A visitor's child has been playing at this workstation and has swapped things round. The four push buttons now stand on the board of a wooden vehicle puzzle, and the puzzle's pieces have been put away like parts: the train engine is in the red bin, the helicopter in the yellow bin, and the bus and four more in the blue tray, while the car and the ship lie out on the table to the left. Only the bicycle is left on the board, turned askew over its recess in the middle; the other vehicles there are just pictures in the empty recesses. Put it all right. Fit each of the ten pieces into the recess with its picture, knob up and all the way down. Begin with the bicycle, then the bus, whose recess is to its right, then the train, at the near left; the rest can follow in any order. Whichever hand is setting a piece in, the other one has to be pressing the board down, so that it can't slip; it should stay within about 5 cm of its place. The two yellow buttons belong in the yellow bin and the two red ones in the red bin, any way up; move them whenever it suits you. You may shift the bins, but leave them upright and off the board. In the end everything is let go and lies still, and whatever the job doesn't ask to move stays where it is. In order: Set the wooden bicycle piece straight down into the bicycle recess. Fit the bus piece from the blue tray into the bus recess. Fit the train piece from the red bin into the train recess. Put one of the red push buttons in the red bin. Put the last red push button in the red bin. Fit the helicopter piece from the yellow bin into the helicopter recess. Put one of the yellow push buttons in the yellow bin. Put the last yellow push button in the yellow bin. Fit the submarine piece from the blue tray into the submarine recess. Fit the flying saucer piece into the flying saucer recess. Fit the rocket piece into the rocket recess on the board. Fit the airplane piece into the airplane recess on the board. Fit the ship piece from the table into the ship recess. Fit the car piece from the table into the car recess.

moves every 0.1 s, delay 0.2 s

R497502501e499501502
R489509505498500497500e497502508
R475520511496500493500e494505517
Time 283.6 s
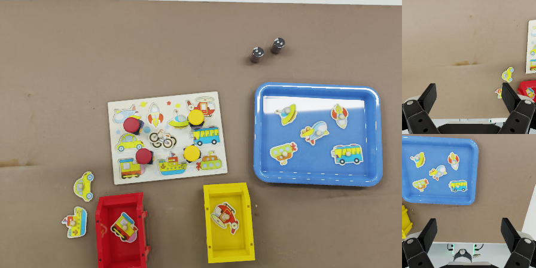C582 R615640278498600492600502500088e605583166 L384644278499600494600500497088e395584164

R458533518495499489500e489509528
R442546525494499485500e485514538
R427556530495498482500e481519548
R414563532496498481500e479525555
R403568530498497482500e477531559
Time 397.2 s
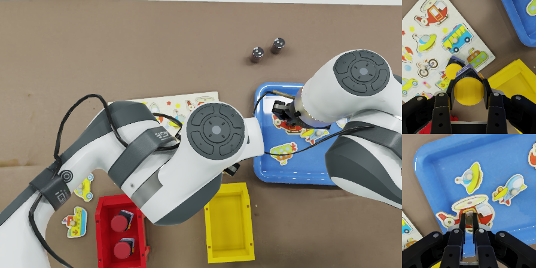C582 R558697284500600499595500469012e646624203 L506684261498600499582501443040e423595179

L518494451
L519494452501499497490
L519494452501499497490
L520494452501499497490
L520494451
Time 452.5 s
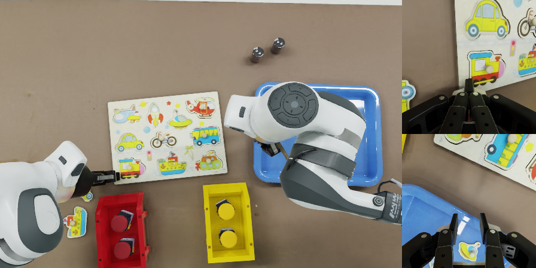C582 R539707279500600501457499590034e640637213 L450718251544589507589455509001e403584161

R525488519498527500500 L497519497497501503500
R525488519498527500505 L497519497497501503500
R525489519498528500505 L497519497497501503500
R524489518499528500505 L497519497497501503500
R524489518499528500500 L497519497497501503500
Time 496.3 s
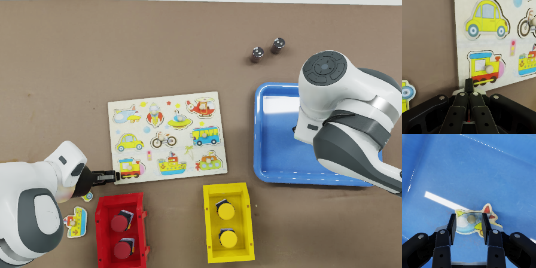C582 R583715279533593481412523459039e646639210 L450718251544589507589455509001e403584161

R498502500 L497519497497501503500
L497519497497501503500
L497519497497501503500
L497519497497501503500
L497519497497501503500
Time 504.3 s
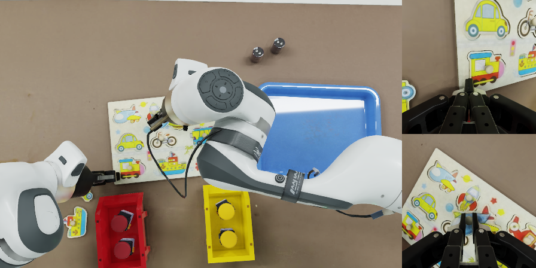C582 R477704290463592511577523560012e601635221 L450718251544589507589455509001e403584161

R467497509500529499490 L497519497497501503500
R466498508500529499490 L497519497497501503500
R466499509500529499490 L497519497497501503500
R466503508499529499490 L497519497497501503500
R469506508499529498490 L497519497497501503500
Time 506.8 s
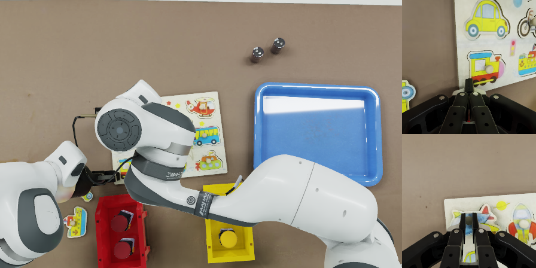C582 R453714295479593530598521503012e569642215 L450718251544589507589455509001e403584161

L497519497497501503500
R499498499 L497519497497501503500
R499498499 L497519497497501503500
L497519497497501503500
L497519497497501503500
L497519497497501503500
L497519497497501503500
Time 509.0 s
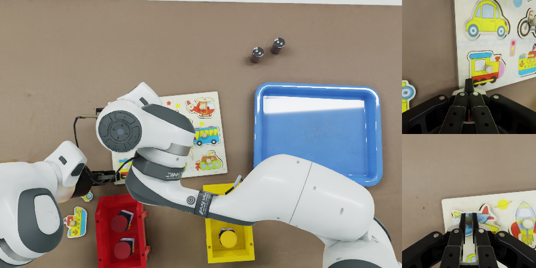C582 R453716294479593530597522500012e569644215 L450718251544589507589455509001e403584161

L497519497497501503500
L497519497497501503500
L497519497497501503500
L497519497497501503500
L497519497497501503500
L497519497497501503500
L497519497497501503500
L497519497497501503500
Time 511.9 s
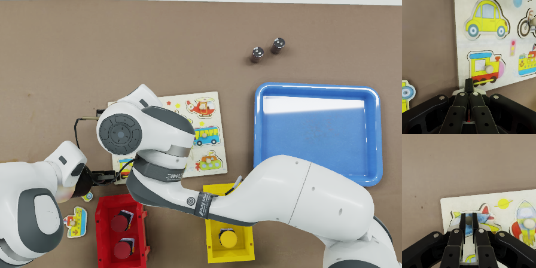C582 R453717294479593531598522501012e569643215 L450718251544589507589455509001e403584161

R499504500 L497519497497501503500
R499504500 L497519497497501503500
R499504500 L497519497497501503500
R499504500 L497519497497501503500
R499504500 L497519497497501503500
R499504500 L497519497497501503500
R499504500 L497519497497501503500
R499504500 L497519497497501503500
R499503500500499500517 L497519497497501503500
R499501500500499500517 L497519497497501503500
R499500500499499500517 L497519497497501503500
R500499500499500499508 L497519497497501503500
R501487499498499499500 L497519497497501503500
R501474499498499500500 L497519497497501503500
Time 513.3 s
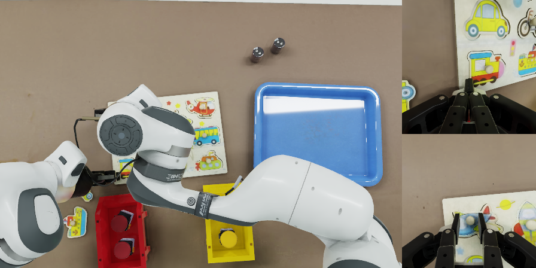C582 R452717294478592531597523501029e569643215 L450718251544589507589455509001e403584161

R506460497496498501500 L497519497497501503500
R512449496494497502500 L497519497497501503500
R513457495495496501500 L497519497497501503500
R524468488494495500493 L497509497497501503500
R534480481493494500493 L497499497497501503500
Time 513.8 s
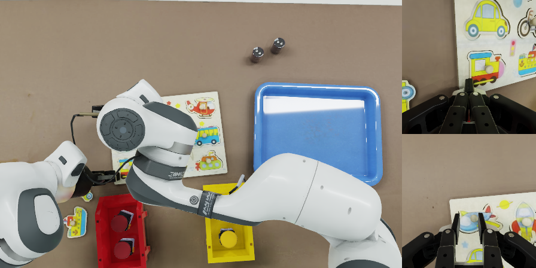C582 R453708296474592529596526501028e573641216 L450718251544589507589455509001e403584161

R543488475492494501491 L497487497497501503500
R550489473492493502500 L497476497497500502500
R551489472492493502495 L498461497497499501500
R550489471492493502500 L498447497
R537490475494494501500 L496451496
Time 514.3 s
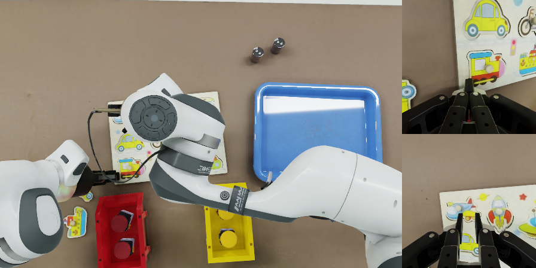C582 R466704292471593522596529503020e587634218 L450716251542590506590457508001e402583159

R534490476495494502500 L493448493
R534490476495494502500 L490448490
R527490479495495501500 L490458490
R533490480495495501495 L485465486498493504500
R537489479494495502495 L480472481497487507500
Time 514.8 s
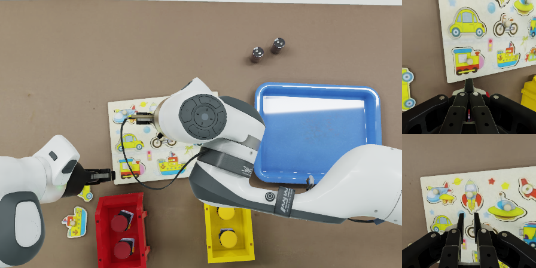C582 R478704286467593516595532504017e603630219 L450702251544590506589456508001e398582150

R543489477494494503492 L475480475495481510514
R547488477493494503500 L472485469494478511507
R549489476493494503495 L469489466494476511509
R548489476493494503500 L467492465494476512500
R546490475493493503495 L466493465493475512508
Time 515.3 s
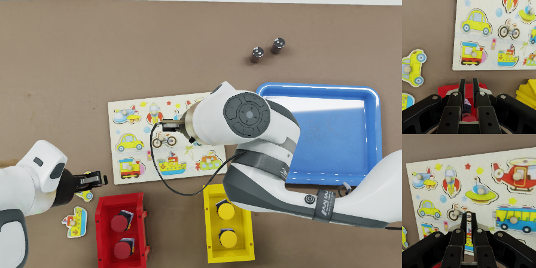C582 R494702281463593509593536506009e620628216 L445695246535593508589464528008e396582138

R545490475493493503500 L466493466493475512505
R544494475493493504495 L466493467493474512508
R543498475492493504500 L466494468492474512500
R538510476493494504500 L465494468492474512508
R531519478493495504500 L464495468492474512500
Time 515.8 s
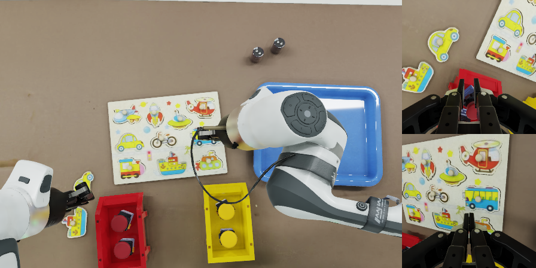C582 R512701274461592502592539508002e636627210 L437695236523597507580477555019e397583127

R519527482494495504500 L464498469491474511508
R508530487496496504500 L464500469491474511500
R500522493497496503499 L466507472491473511507
R497511498499497503499 L469513475490473511500
R496502501500497502499 L473519479490473510508
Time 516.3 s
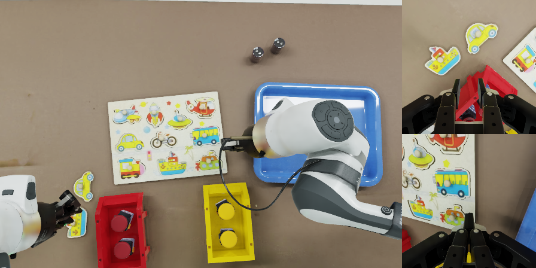C582 R522712268459591496591541507002e645629206 L430696227515599500562491578028e400585120

R496498503501497501499 L477524483489474510505
R497497504 L480527487488474509508
R498497504 L484530490487474507500
R498497504 L487531494489480506500
R498498504 L490529497492486505500
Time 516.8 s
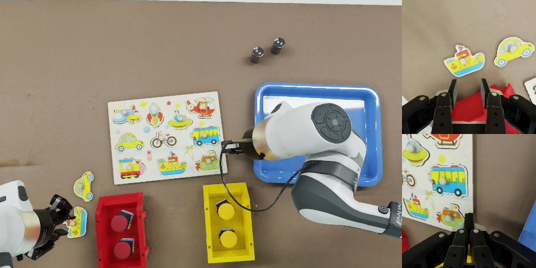C582 R521713268458591496590542508002e646631207 L425703222511599493538503592038e403585121

R498498504 L493526500495491504500
R498498503 L495520500497494503500
R498499502 L495512500498495503500
L495506499498495503500
L495502499499496503500
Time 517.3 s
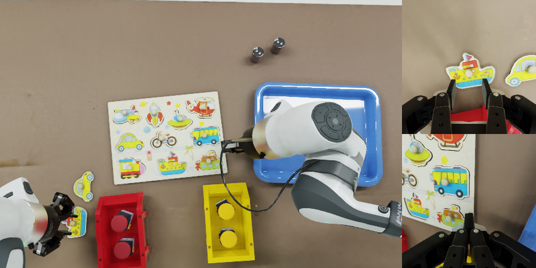C582 R521712269458591496590542510002e645631207 L423713221510598486527511596039e404583130

L495500499499496503500
L495500499499496503500
R501501499 L495500499499496503500
L495500499499497503500
L496500499499498502500
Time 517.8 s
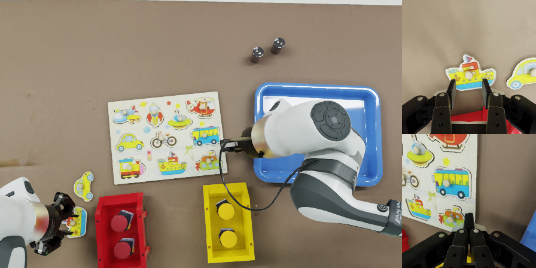C582 R520712269458591496590542510002e645631207 L423713221510598486526511596039e404583132

L497502499
L498505499
L498508499
L498511499
L498510500
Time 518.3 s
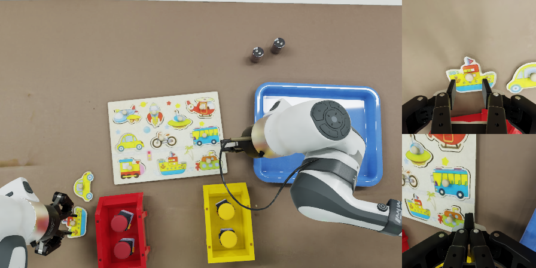C582 R521712269458591495590542510002e645631207 L423714221509598485523512597039e405583132

L499511501
L499511501
L499509501
L499507501
L499505501
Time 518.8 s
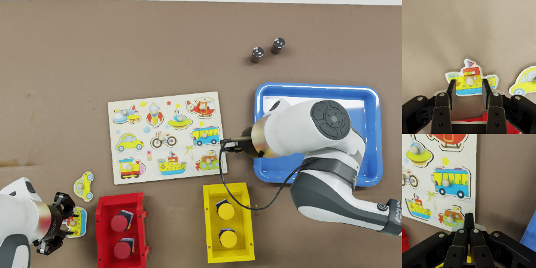C582 R520712269458591495590542510002e645631207 L422716221509598485523513597039e405582134

L499504501
L499503501
L499503501
L499503501
L499502500
L499502500
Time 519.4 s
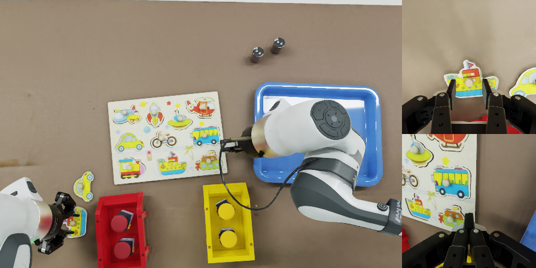C582 R520712269458591495590542510002e645631207 L422717221509598485523513597039e405582135

hold
hold
hold
hold
hold
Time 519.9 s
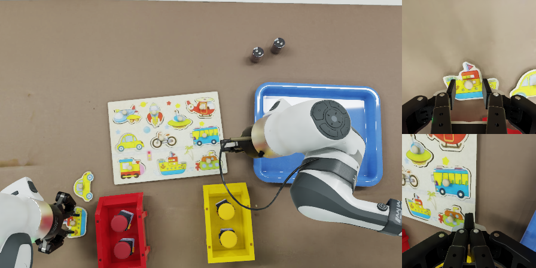C582 R520712269458591495590542510002e645631207 L422718221508598485523513596039e404582136

L500499500501500500461
L500499500501500500461
L500499500500500500463
L500499499500500500480
L500499499500500500488
L500499499500500500488
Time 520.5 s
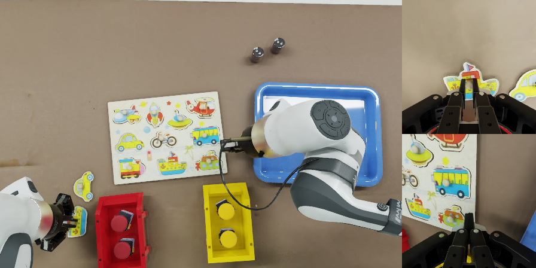C582 R520712269458591495590542510002e645631207 L422718221508599485523512597012e404582136

L500499499500500500488
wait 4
R497502500 L500487499500503500490
R493503499 L500474499500506500490
R490505499 L500459500500512500490
R488506499 L501447502501518500490
R490507501 L501451503501517499490
R490507502 L505451504501519499490
R491507502 L508453505501521499490
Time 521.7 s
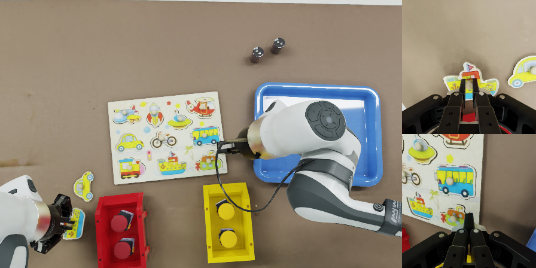C582 R518712268458591494590542511002e644631208 L423710221506598484533514593012e404583131

R492507502 L508461505500518499490
R494506503 L517468511500519498490
R496505503500503501499 L525474516500520498490
R497504503500503501499 L533483521499523499490
R497503503500503501499 L539490524498524499490
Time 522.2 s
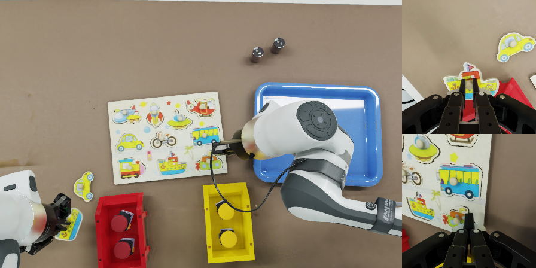C582 R516714267459591494590542512002e642632210 L427695224502599485554512583012e403584126

R497505502500503501499 L543498527497524499490
R497506502 L545503530496524499490
R497508502 L545504532495525499490
R498508501 L546504533496525499490
R498507502 L547504534496525499490
